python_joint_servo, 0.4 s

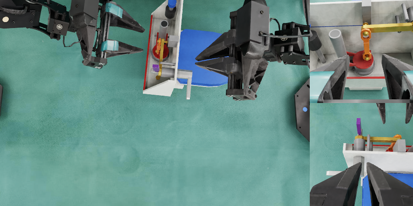R joints -9 -24 38 9 24 -11, 49 -86 250, 6 78 -62, 100 -8 0, 2. L joints 28 -4 43 69 -31 -51, 118 34 180, -5 -92 -39, -100 7 -3, 40. Camera -143 22 801, 20 -4 -98, 2 -100 4
right.servo_j([-0.162, -0.427, 0.660, 0.160, 0.424, -0.199])
right.gripper.move(0.002)
left.servo_j([0.492, -0.073, 0.748, 1.205, -0.548, -0.885])
left.gripper.move(0.040)

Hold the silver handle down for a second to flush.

left.servo_j([0.523, -0.129, 0.787, 1.277, -0.565, -0.946])
